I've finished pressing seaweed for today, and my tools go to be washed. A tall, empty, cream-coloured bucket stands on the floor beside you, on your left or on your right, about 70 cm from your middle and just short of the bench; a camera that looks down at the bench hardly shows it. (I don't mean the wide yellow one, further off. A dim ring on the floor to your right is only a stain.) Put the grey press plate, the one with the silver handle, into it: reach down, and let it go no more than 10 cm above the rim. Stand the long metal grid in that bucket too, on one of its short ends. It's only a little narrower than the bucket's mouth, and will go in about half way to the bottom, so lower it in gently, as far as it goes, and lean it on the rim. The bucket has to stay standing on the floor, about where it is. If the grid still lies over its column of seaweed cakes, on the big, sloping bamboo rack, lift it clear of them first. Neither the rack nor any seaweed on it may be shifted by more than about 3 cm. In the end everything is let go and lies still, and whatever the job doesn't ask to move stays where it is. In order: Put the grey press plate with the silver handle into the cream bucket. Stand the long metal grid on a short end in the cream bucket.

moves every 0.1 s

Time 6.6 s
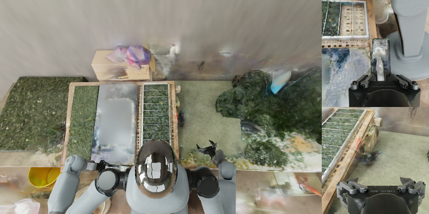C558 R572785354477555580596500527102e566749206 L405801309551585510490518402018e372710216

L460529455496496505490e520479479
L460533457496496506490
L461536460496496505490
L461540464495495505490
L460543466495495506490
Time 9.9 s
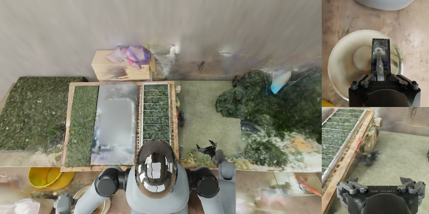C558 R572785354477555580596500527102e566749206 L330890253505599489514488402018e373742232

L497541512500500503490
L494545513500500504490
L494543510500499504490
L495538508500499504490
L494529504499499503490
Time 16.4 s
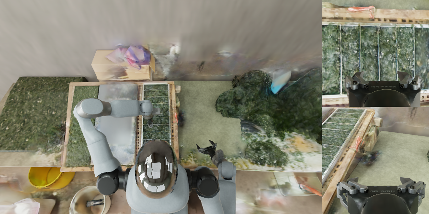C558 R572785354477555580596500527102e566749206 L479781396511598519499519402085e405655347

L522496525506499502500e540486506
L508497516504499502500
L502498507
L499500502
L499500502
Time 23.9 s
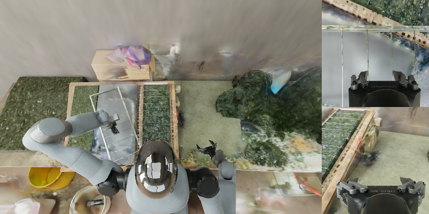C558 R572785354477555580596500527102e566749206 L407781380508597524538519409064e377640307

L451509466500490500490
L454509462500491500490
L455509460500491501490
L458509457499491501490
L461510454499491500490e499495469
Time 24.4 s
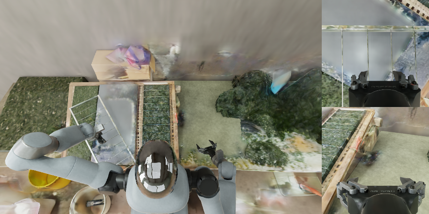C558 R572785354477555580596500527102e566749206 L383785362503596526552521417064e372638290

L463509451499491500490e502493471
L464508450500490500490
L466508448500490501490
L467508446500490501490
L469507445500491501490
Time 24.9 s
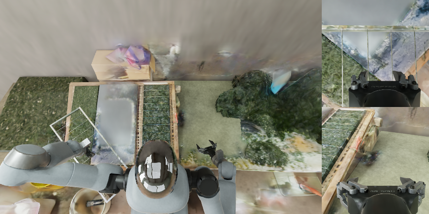C558 R572785354477555580596500527102e566749206 L364789339498596528564523427064e375634279

L470507445500490502490
L470508445500489503490
L471508444501489503490
L471508443501489503490
L470508443501488504490
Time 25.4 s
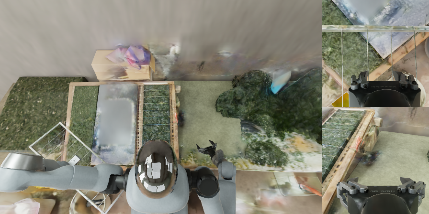C558 R572785354477555580596500527102e566749206 L350792316490595530574528439064e376633274

L469509444502487505490
L469511445502487506490
L469513445502486507490e484515502
L468514446503485508490e480520503
L468516448502484510490
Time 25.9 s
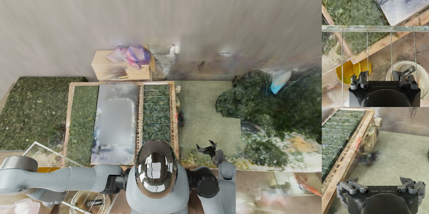C558 R572785354477555580596500527102e566749206 L332799289469590532583542463064e368641273

L468518451501484511490
L470518459502485511490
L471518463502485512490
L472518466501486512490
L474519469500486512490
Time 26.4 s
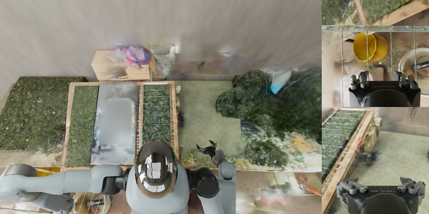C558 R572785354477555580596500527102e566749206 L318809274447580526580558485064e357657271

L476518471500486513490e479545510
L477517473499486514490e481547514
L479516474498487514490
L479515475497488514490
L478513476497488515490
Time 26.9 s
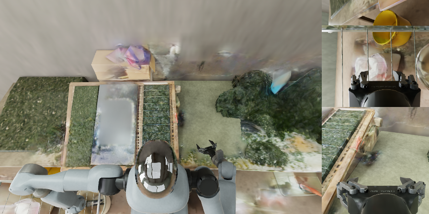C558 R572785354477555580596500527102e566749206 L307820262423563509564577505064e347685278

L478511477496489515490
L479509477495490515490
L481508478495490515490
L486505481495491513490
L489502484495493511490
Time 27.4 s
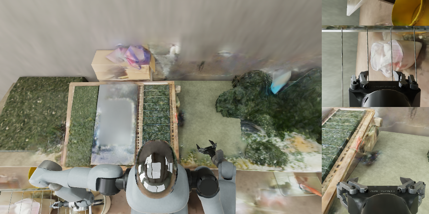C558 R572785354477555580596500527102e566749206 L301828256411545491544589511064e347707287

L492499486496495509490
L493497487497496508490
L494494487497498505490
L494492488497499503490
L495491488497499502490
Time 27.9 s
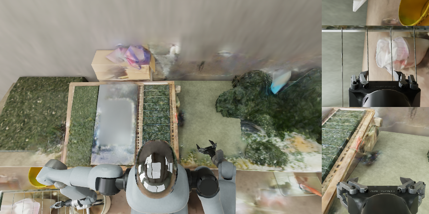C558 R572785354477555580596500527102e566749206 L300830255409539487538592512064e348715290

L496491488497499502490
L496491489
L496491489
L497493491
L499496494
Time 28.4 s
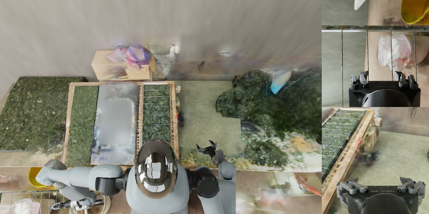C558 R572785354477555580596500527102e566749206 L299828252408537486536593510064e348715290

L500498498
hold
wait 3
L500508500
L500516500
L500529501
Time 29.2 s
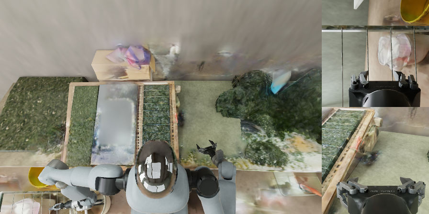C558 R572785354477555580596500527102e566749206 L299832251408537485536593510064e350719291

L500536502
L499543503
L498546503
L497548503
L496548504
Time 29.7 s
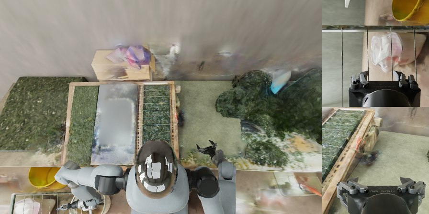C558 R572785354477555580596500527102e566749206 L300854251409538485537593510064e358740293

L496548504e522541488
L496547503e524540484
L495542502
L496537501
L497529502
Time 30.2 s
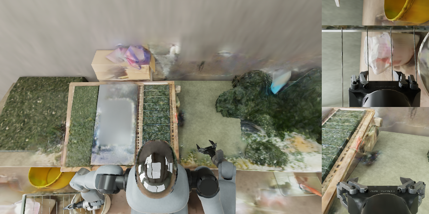C558 R572785354477555580596500527102e566749206 L300876252408537485536593510064e370758287

L498523500
L498512500
L499504499
hold
hold
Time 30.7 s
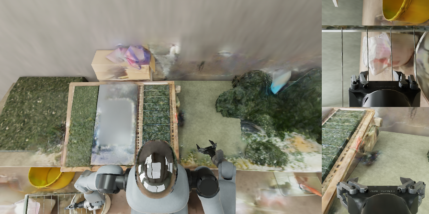C558 R572785354477555580596500527102e566749206 L299880252408537485536593510064e375763285

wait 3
L501503499
L501505499
L501505500
L501505500
L501505499
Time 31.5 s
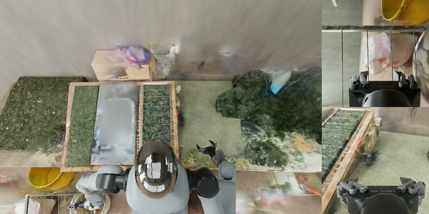C558 R572785354477555580596500527102e566749206 L299882252408537485536593510064e377765284

L500504499
L500505499
L501505499
L501504499
L501505499
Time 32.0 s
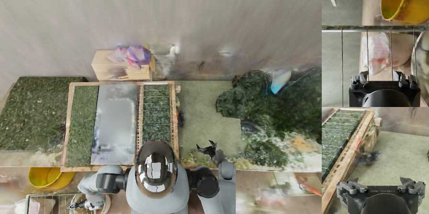C558 R572785354477555580596500527102e566749206 L299884252408537485536593510064e379767283

L501506499
L501505499
L501504499
L501505499
L501505499
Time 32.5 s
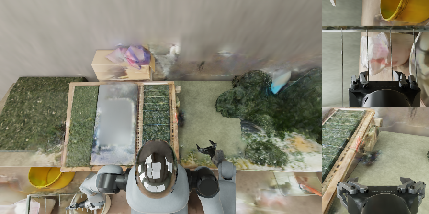C558 R572785354477555580596500527102e566749206 L299886253408537485536593510064e382769282

L501505498
L501505498
L501504499
L501505499
L501506498
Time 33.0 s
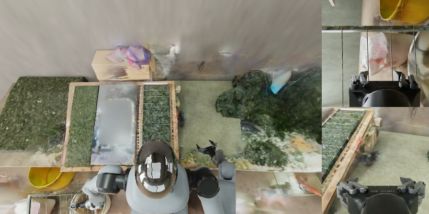C558 R572785354477555580596500527102e566749206 L299888253408537485535593510064e384771281

L501504498
L500500500
L500500500
hold
hold
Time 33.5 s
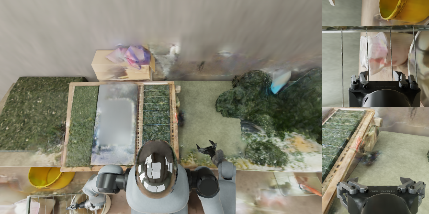C558 R572785354477555580596500527102e566749206 L299888252408537485536593510064e385772280

hold
L498501500
L496502500
L495502499501500499490
L495502499501500498490
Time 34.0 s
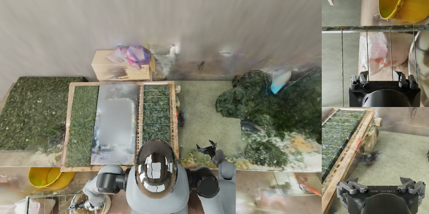C558 R572785354477555580596500527102e566749206 L297889252409538485537592510064e385772279

L495503498
L495503499501500498490
L497502499
hold
hold
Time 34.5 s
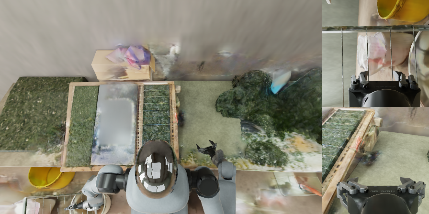C558 R572785354477555580596500527102e566749206 L295889251409540485539592511064e384771279

hold
L501501501501500500525
L501501501501500500525
L501501501500500500521
L504504503501500499507
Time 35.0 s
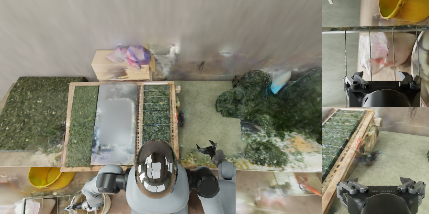C558 R572785354477555580596500527102e566749206 L294888250409539485537592511087e384771278

L504505503
L504504502
L502502501
hold
hold
L508497502
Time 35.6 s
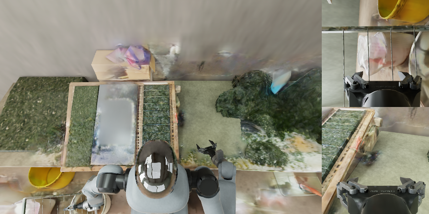C558 R572785354477555580596500527102e566749206 L295889251409539486538592512088e384770279

L516493503
L526490504
L532488502
L535480502
L535472501
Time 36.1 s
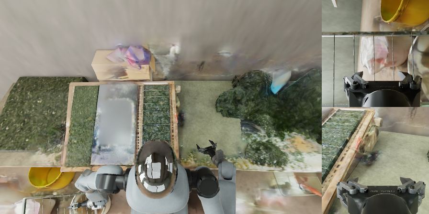C558 R572785354477555580596500527102e566749206 L307879254409538486537592512088e374762287

L531469501
L531472500e478475505
L524478500e484481501
L519483498
L511491499
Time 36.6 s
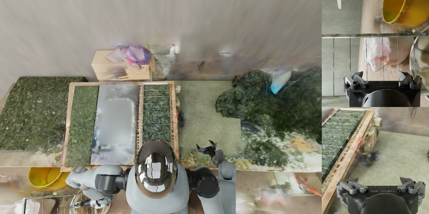C558 R572785354477555580596500527102e566749206 L317867255409539486538592512088e366752291

L505497499
hold
hold
hold
hold
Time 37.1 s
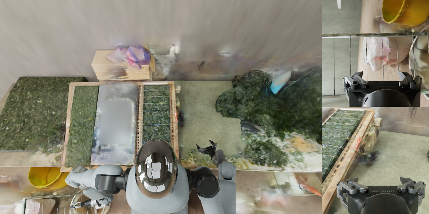C558 R572785354477555580596500527102e566749206 L318867254409540486538592512088e365752291

hold
hold
hold
hold
hold
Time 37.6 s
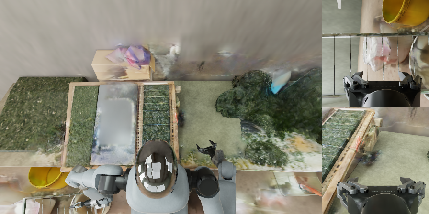C558 R572785354477555580596500527102e566749206 L318867254409540486538592512088e365752291

hold
hold
hold
hold
hold
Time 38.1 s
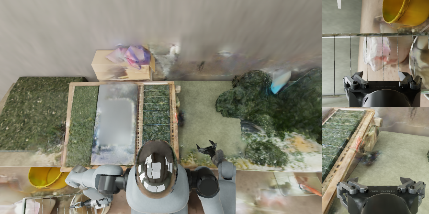C558 R572785354477555580596500527102e566749206 L318867254409540486538592512088e365752291

done
